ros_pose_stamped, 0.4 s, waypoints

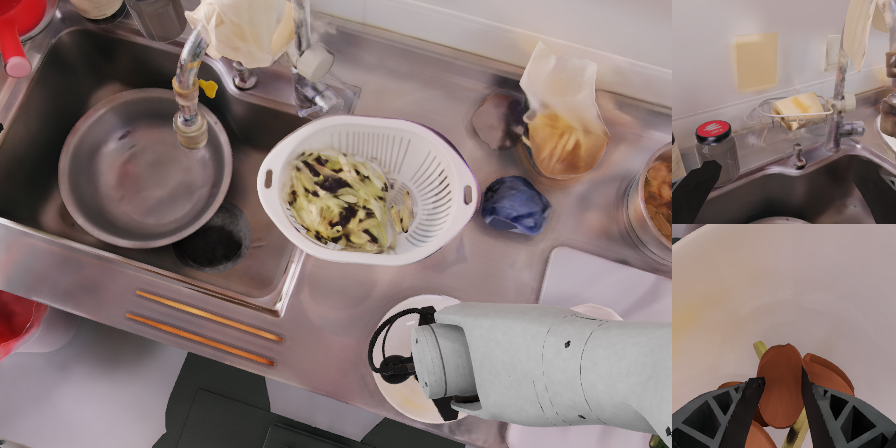R 260 -138 25, 1 0 -100, 89 46 1, 26. L 365 499 281, 83 -49 -26, -51 -86 -1, 82. Camera 173 -25 937, 27 9 -96, 31 -95 0
right_pose: {position: {x: 0.2604, y: -0.1379, z: 0.0255}, orientation: {x: 0.520, y: 0.854, z: 0.003, w: 0.002}}
right_gripper: {position: 0.0259}
left_pose: {position: {x: 0.3647, y: 0.4993, z: 0.2806}, orientation: {x: 0.766, y: -0.212, z: 0.586, w: 0.158}}
left_gripper: {position: 0.0822}

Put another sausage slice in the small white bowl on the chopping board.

right_pose: {position: {x: 0.2792, y: -0.1788, z: 0.1055}, orientation: {x: 0.520, y: 0.854, z: 0.003, w: 0.003}}
right_gripper: {position: 0.0202}
